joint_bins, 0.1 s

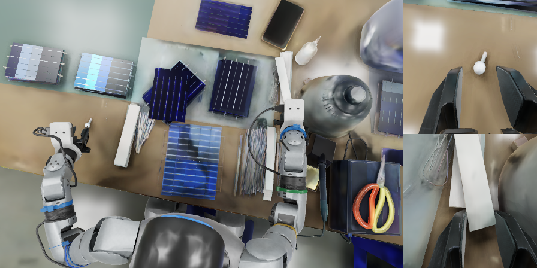R joints -31 -24 4 11 14 54 4, 381 -225 19, 72 -4 -69, 15 -97 21, 25. L joints 23 44 40 -16 -42 51 -14, 210 369 50, 74 14 -66, 19 -98 0, 32. Camera 141 1 864, 15 3 -99, 19 -98 0

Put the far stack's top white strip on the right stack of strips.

134 130 124 101 132 150 120 47 128 128 128 128 128 128 128 102
